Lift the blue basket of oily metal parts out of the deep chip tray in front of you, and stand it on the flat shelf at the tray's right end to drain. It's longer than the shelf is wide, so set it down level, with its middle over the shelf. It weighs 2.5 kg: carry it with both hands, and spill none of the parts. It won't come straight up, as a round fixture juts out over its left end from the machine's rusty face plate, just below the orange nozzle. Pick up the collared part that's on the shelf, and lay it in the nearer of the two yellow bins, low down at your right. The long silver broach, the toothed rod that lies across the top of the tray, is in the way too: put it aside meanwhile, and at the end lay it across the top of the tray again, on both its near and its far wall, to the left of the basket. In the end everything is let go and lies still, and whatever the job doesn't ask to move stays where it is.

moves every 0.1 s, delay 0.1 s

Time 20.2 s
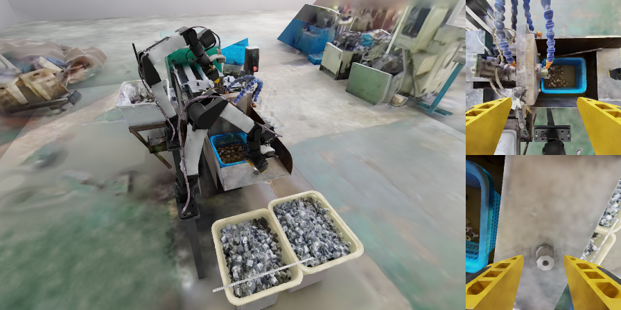C540 R530686447516598510558499419034 L478611540544588514532499405094

R495516497499499504466
R494516497499499505476
R494515496499499505476
R495515497499499504476
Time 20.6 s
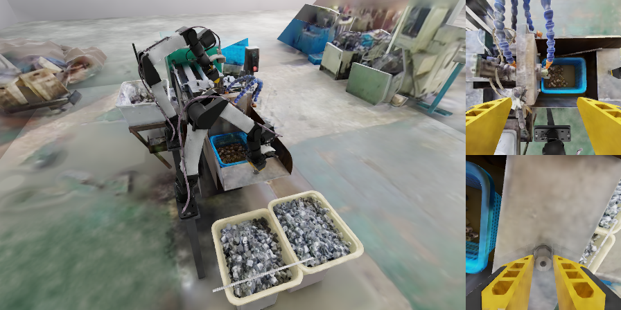C540 R530686447516598510558499419026 L478611540544588514532499405094

R494515497499499504490
R494515497499499504490
R494515497499499504490
R494515497499499504490
R494515496499500505532
R494515497499500504532
R494514497499500504523
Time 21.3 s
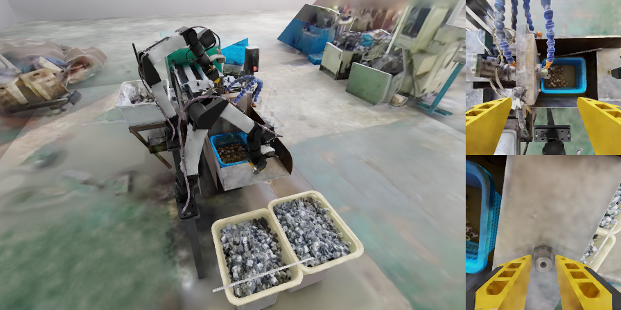C540 R529689447514599510559500419056 L478611540544588514532499405094

R499503498
R504496501
R504496501
R504496501
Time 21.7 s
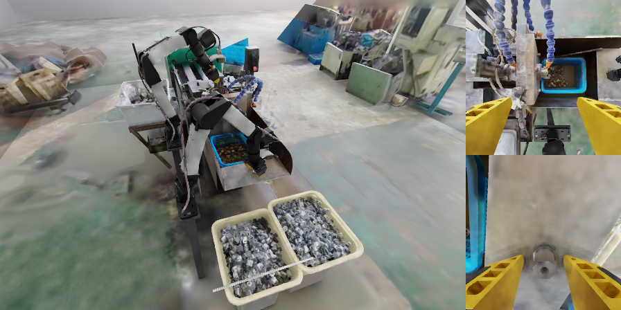C540 R528691446511599509559501419056 L478611540544588514532499405094

R504496501
R503496501
R503496502
R503496502
R503496502
R503496502
R503496502
R503496502
R503496502
R502497501
R501497501
R501498500
R501498501
R501498501
hold
R500499500500500500460
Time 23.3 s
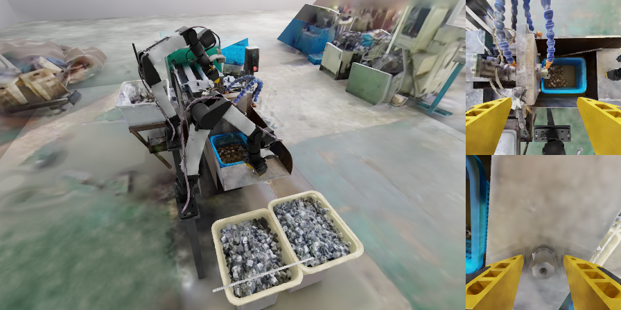C540 R529691446512599509559501419056 L478611540544588514532499405094

R500499500500500500460
R500499500500500500466
R500500500500500500476
R500500500500500500476
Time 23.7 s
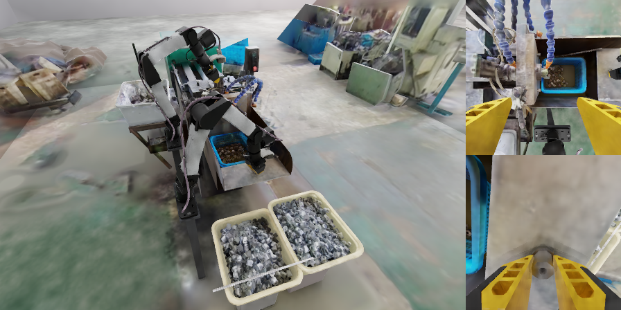C540 R529690446512599509559500419026 L478611540544588514532499405094

R499500500500500500476
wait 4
R501490497
R502480495
R508463488
R516452483
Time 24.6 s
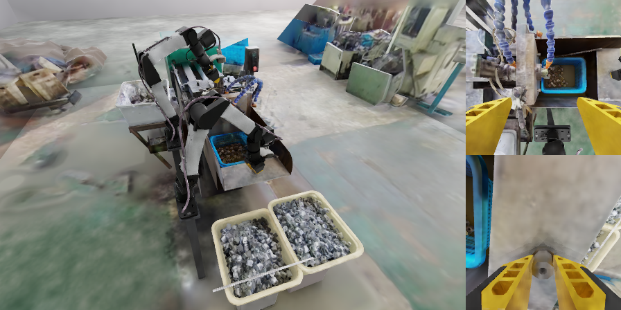C540 R528685445510599508559501419026 L478611540544588514532499405094

R522453470502499497490
R525459461502498498490
R521472459501497499490
R518481465501496499490
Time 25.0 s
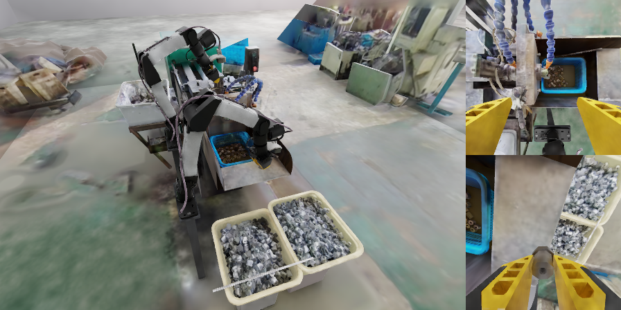C540 R535670432512599509556500417026 L478611540544588514532499405094

R510490481501495500490
R505496493501495500490
R501499501501496500490
hold
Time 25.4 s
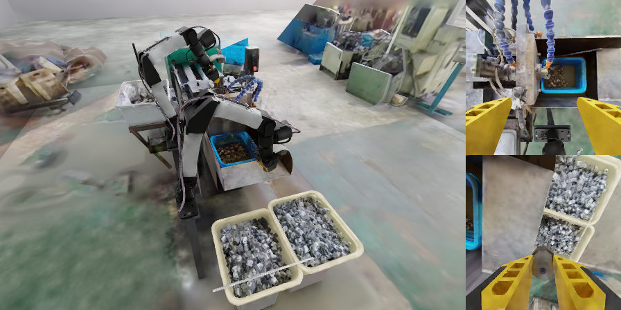C540 R538668427512599509558500419026 L478611540544588514532499405094

hold
hold
hold
hold
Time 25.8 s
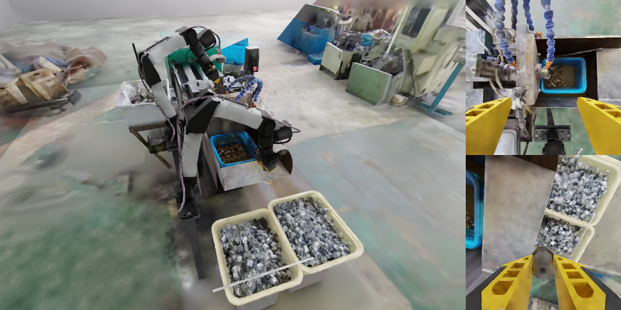C540 R538668427512599510559501419026 L478611540544588514532499405094

hold
hold
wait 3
R501506487500502501490
R501511475500504501490
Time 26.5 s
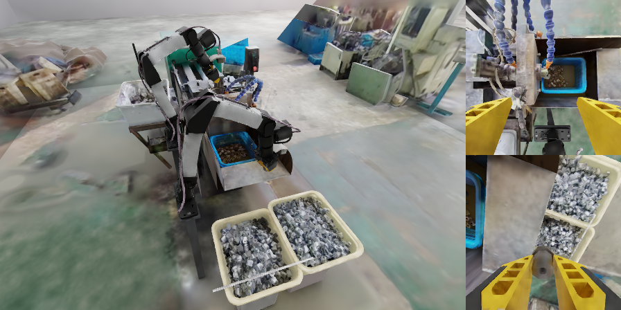C540 R538668427512599510559501419026 L478611540544588514532499405094

R501525459500507501490
R497539451499508501490
R491557451499508504490
R490568456499507505490
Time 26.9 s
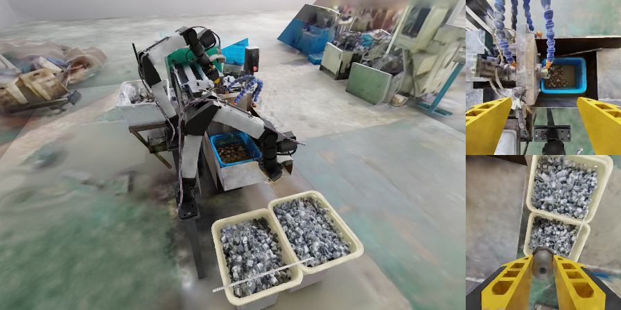C540 R542675412519598509549499413026 L478611540544588514532499405094

R490581470499506507490
R485592481500505510490
R483595492500505510490
R482594496500505509490
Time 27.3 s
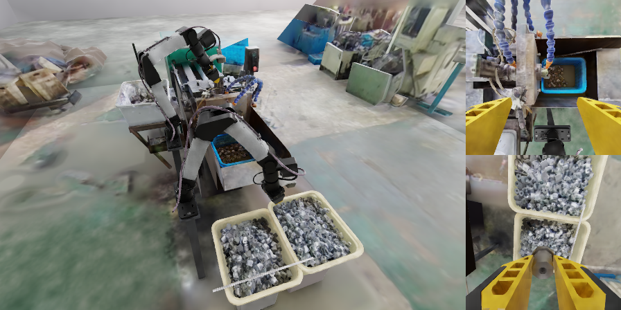C540 R546698403521597508543498410026 L478611540544588514532499405094

R481593497500506509490
R480592497500508509490
R479589495500508509490
R482585494500509508490
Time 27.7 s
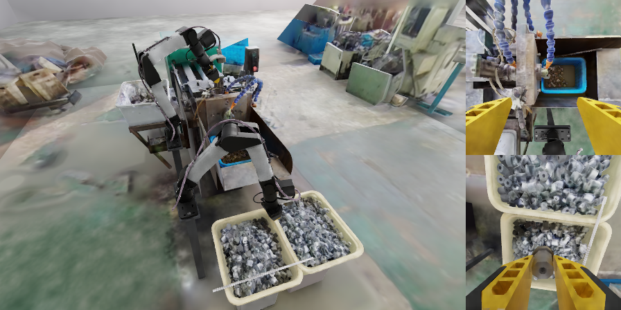C540 R546726403518598508540500408026 L478611540544588514532499405094

R489575493500507505490
R493567493499506503490
R491560493499505504490
R489557493499504504490
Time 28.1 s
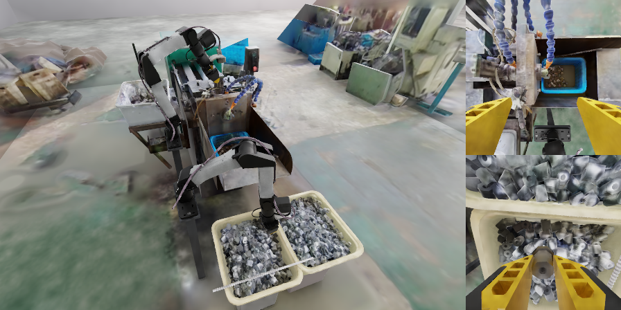C540 R547748401517598507536501407026 L478611540544588514532499405094

R488547493499503504490
R486539494499503504490
R487525496499502503490
R487517498499502503490
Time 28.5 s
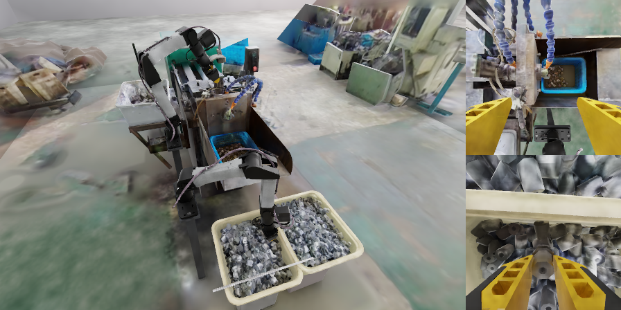C540 R547759400517598507535501406026 L478611540544588514532499405094

R486512498499502503490
R486512499499502503490
R484512499499502504490
R484512499499502504490
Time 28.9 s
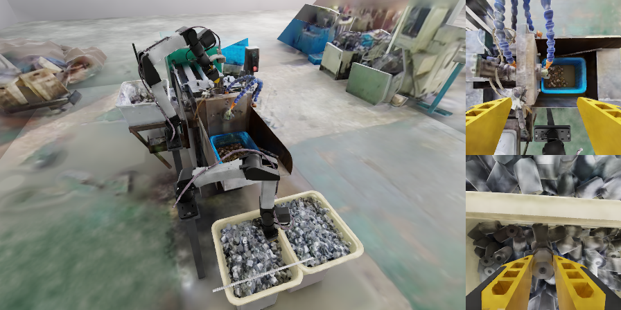C540 R547759400517598507535501406026 L478611540544588514532499405094

R485510499499502504490
R489507499
R494503499
R495502499
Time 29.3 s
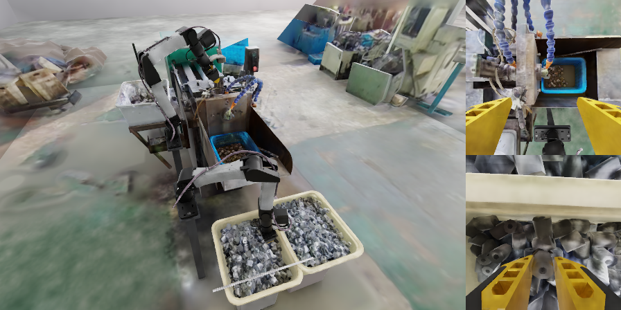C540 R545761400515599507533502406026 L478611540544588514532499405094

R496501499
R496501500
R496501500
R496501500
R497501500
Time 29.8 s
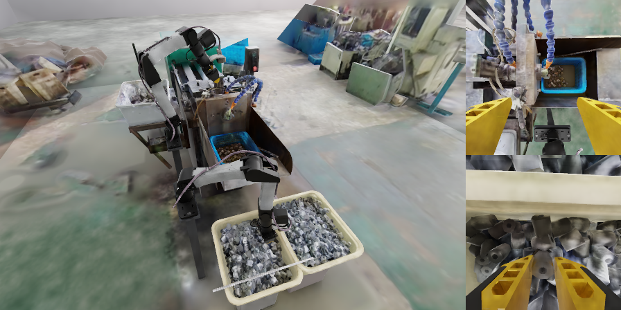C540 R544761399514599506533501406026 L478611540544588514532499405094

hold
hold
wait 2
R500499500500499500522
R500499500500499500522
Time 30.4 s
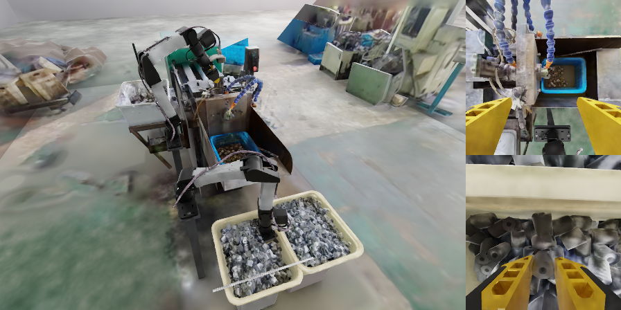C540 R544762399514599506533501406029 L478611540544588514532499405094

R500499500500499500517
hold
R500487500 L500502498500503501466
R500475500 L500504495500505503466
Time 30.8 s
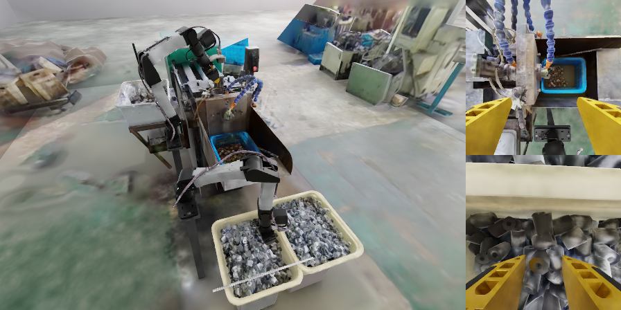C540 R542762399513599506533502406046 L478611540544588514532499405077

R504450500 L501509491500510505483
R514428500500498496500 L501513488500514507500
R519414501500495493492 L502516485501519509500
R522408501500492491492 L501519482500522510500
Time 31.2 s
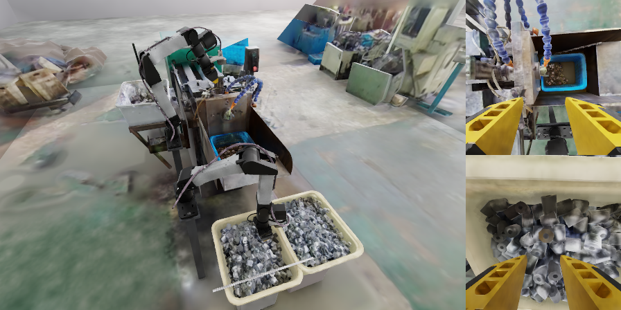C540 R539746400509599507534503406043 L478613537541591511523501403060

R515408503500488491500 L502520481500523510500
R510410504499485492500 L501520481500523510500
R507411505499482492500 L501519481500523510500
R507411506500480491500 L501519481500524511500
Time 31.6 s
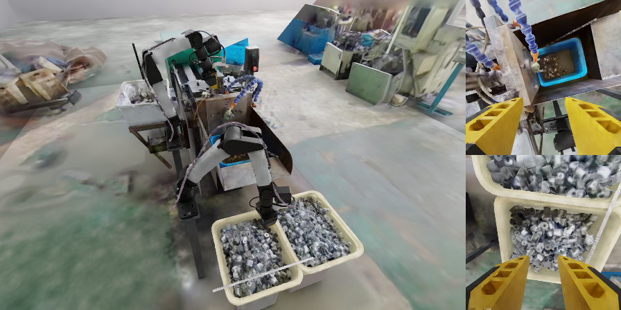C540 R540718400511599507544501410039 L478619531532595503501503400060

R507411511500478491500 L501520481500524511500
R505412517500476491500 L501520482500524510500
R507418527501474489500 L499520483500523510500
R513421538501472487500 L498521484500523511500
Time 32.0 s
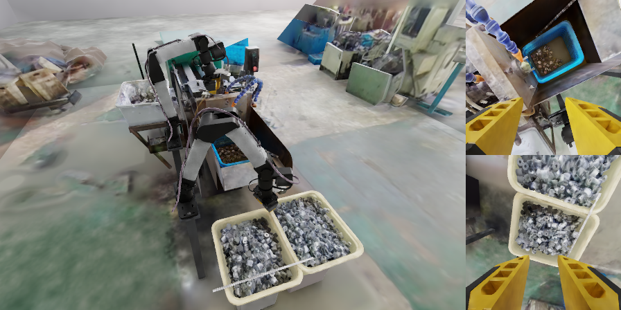C540 R536693401510599508561500420039 L479624525522597496478502402060

R514431550502471487500 L498523485501523511478
R511440556502471487500 L498525487501523511478
R507453562502472488500 L496527490501523511489
R504460565502472489500 L496528492501523511500
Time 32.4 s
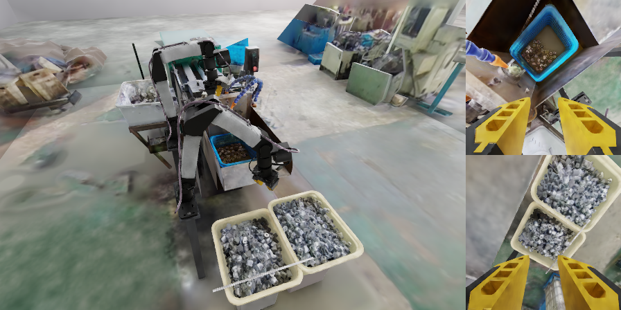C540 R536678417515598511581494441039 L479631520511599493457498410039

R504467570502473490500 L495530494501524511500
R503472572502474490500 L496531495501524511500
R502476574502474490500 L497532497501524510500
R501482573501475492500 L497533498502524509500
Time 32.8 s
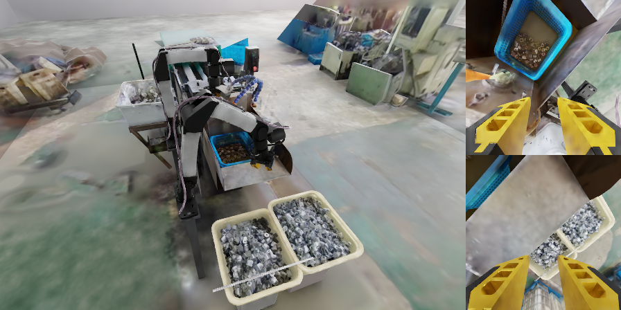C540 R535672439518597517594489467039 L477641518497600491439491421038

R501487573500475492500 L496533498501524510500
R500489573499475492500 L496532498501524510500
R500488573499475492500 L496533499501524510500
R500487574500475492500 L496533499501524510500
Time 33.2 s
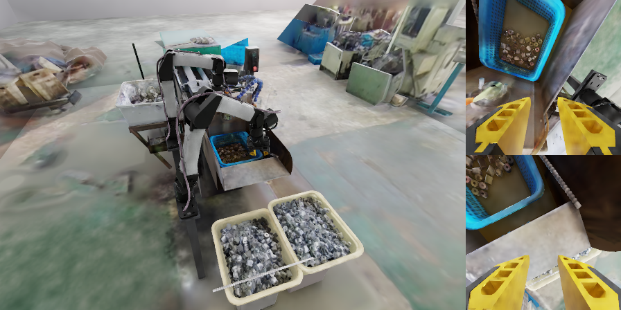C540 R533671463517596521598484493039 L476651517486599494424485437038

R499492575500475493500 L495536499501524510500
R497497576499475493500 L495538499501524511500
R496509573499478494500 L493547501501522510500
R496517569500481494500 L493555503501520509500
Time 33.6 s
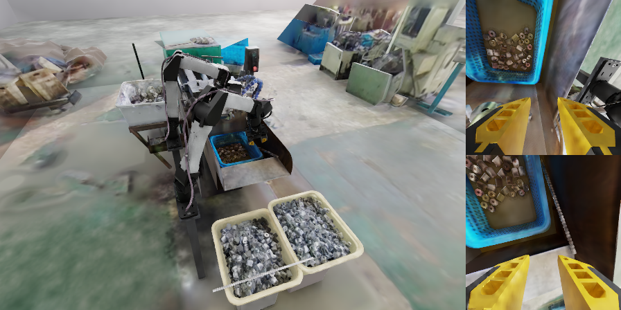C540 R531673487516596524596479518039 L476663516476597499414478454038

R496525560500485495500 L491557504500516508500
R498529555501489495500 L491556505500512507500
R499532547501493496500 L491552505500508505500
R499534543502495497500 L490550506500505505500
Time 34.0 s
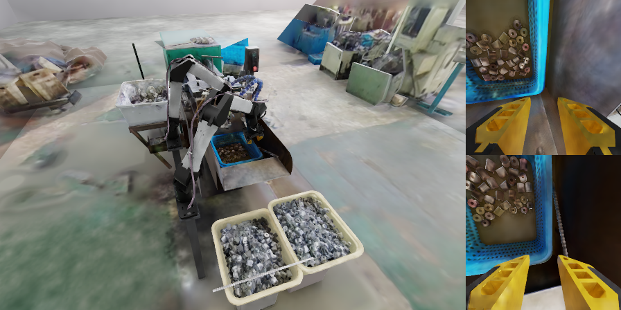C540 R529687503515596524593478531039 L475682518472596502410475465038

R499528535502497498500 L490541505500503504500
R499522530502498498500 L491533504500502504500
R500507523503499497500 L492519504500502503500
R501496518504500497500 L493510504
